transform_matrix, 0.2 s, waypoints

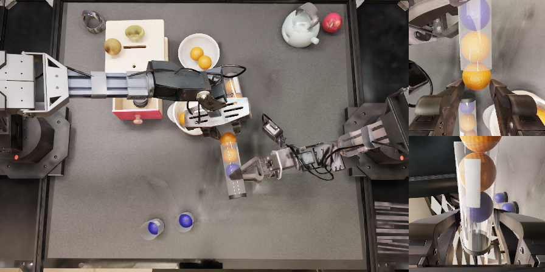R -104 -64 115, -22 97 -9, -6 -11 -99, 41. L 3 -49 103, -22 -30 -93, -14 95 -28, 36. Camera -155 9 943, 18 0 -98, 0 -100 0
right matrix: 0.973 -0.059 -0.225 -0.104 0.217 -0.107 0.970 -0.064 -0.081 -0.992 -0.092 0.115; gripper: 0.041
left matrix: -0.965 -0.139 -0.221 0.003 -0.068 0.951 -0.301 -0.049 0.252 -0.275 -0.928 0.103; gripper: 0.036

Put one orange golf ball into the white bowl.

right matrix: 0.972 0.030 -0.233 -0.109 0.235 -0.093 0.967 -0.065 0.007 -0.995 -0.098 0.105; gripper: 0.000
left matrix: -0.965 -0.138 -0.221 0.005 -0.068 0.953 -0.296 -0.047 0.251 -0.270 -0.929 0.100; gripper: 0.000
